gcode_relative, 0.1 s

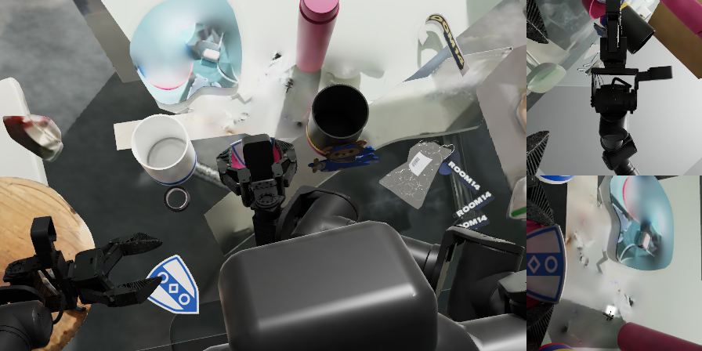R 412 2 40, 72 -1 -69, -1 -100 0, 85. L 209 177 149, 2 -100 2, -70 0 71, 94. Camera 94 40 1275, 20 -4 -98, -18 -98 0

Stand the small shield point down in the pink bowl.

T1 G91 G1 X0.2 Y0.4 Z0.1 A0.0 B0.0 C0.0 S94.6
T2 G91 G1 X-3.3 Y0.9 Z-6.8 A2.4 B1.6 C1.5 S94.5
